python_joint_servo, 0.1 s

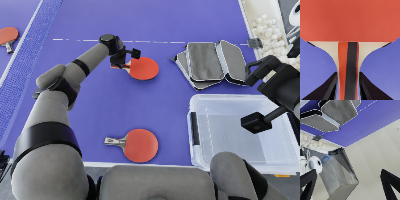R joints 43 69 127 -142 30 -39 -89, 273 -251 452, 79 0 -62, 31 87 40, 89. L joints -53 24 -52 -64 -24 24 -75, 569 194 91, 1 1 -100, -100 0 -1, 30. Camera 49 12 775, 42 2 -91, 4 -100 0
right.servo_j([0.749, 1.207, 2.210, -2.472, 0.516, -0.680, -1.560])
right.gripper.move(0.089)
left.servo_j([-0.930, 0.427, -0.901, -1.113, -0.414, 0.413, -1.309])
left.gripper.move(0.030)

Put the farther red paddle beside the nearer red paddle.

left.servo_j([-0.933, 0.424, -0.905, -1.112, -0.410, 0.423, -1.319])
left.gripper.move(0.000)
